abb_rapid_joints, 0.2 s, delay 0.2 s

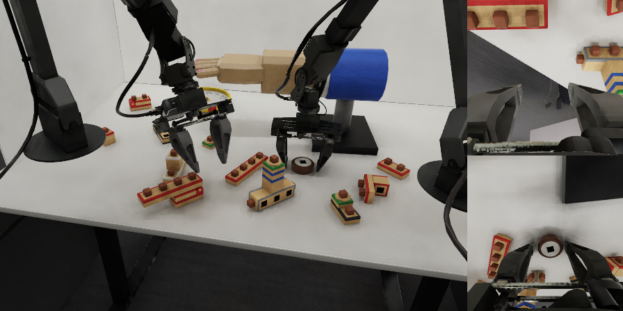R joints 35 28 28 -2 34 38, 291 -80 19, 1 0 -100, 1 -100 0, 66. L joints -34 -2 56 139 -50 131, 112 92 115, -36 -37 -86, 71 -70 1, 51. Camera -451 -73 476, 84 17 -52, 20 -98 0
T_ROB_R: MoveAbsJ [35.2,27.7,27.6,-2.2,34.1,37.8], vmax, fine, tool0;
T_ROB_R: g_MoveTo 65.9;
T_ROB_L: MoveAbsJ [-33.9,-2.2,56.3,139.4,-50.1,130.6], vmax, fine, tool0;
T_ROB_L: g_MoveTo 51.0;

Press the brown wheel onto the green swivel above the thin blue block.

T_ROB_R: MoveAbsJ [35.2,27.6,27.6,-2.1,33.9,37.7], vmax, fine, tool0;
T_ROB_R: g_MoveTo 13.6;
T_ROB_L: g_MoveTo 51.8;
